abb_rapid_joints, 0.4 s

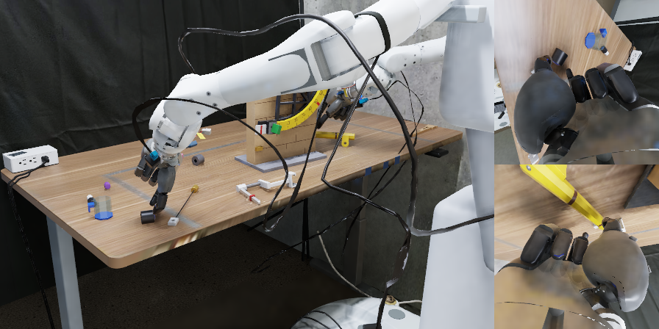R joints -19 -62 -66 -123 47 -57 -45, 556 -210 65, 15 26 -95, -68 73 9, 42, tips -84 -138 224, -81 -188 225, -38 -138 130, -17 -140 127, 0 -149 119. L joints 95 71 -24 -80 78 -37 23, 395 577 43, 21 45 -87, 91 -42 1, 41, tips -58 145 220, -59 197 221, -22 149 125, -2 151 121, 15 158 110. Camera -520 1135 496, 69 -64 -32, -68 -73 0
T_ROB_R: MoveAbsJ [-18.9,-62.1,-65.7,-122.6,46.7,-57.5,-44.9], vmax, fine, tool0;
T_ROB_R: g_MoveTo 41.9;
T_ROB_R: Set_thumb [-83.9,-137.7,224.3];
T_ROB_R: Set_index [-80.5,-188.2,225.3];
T_ROB_R: Set_middle [-38.4,-137.5,129.8];
T_ROB_R: Set_ring [-16.9,-139.7,127.3];
T_ROB_R: Set_little [0.0,-149.0,118.5];
T_ROB_L: MoveAbsJ [94.7,70.7,-24.3,-80.3,77.6,-36.8,23.3], vmax, fine, tool0;
T_ROB_L: g_MoveTo 41.2;
T_ROB_L: Set_thumb [-58.4,145.1,219.9];
T_ROB_L: Set_index [-58.7,196.8,220.9];
T_ROB_L: Set_middle [-22.2,148.7,125.2];
T_ROB_L: Set_ring [-1.8,150.9,121.5];
T_ROB_L: Set_little [14.9,158.3,110.5];

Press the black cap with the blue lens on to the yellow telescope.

T_ROB_R: MoveAbsJ [-19.5,-60.1,-67.6,-119.4,44.4,-55.4,-44.1], vmax, fine, tool0;
T_ROB_R: g_MoveTo 44.0;
T_ROB_R: Set_thumb [-83.4,-138.5,224.2];
T_ROB_R: Set_index [-80.5,-188.0,225.3];
T_ROB_L: MoveAbsJ [87.3,69.2,-18.2,-76.3,81.9,-37.5,25.8], vmax, fine, tool0;
T_ROB_L: g_MoveTo 43.9;
T_ROB_L: Set_thumb [-58.3,145.4,219.9];
T_ROB_L: Set_index [-58.5,196.1,220.8];
T_ROB_L: Set_little [14.9,158.4,110.4];
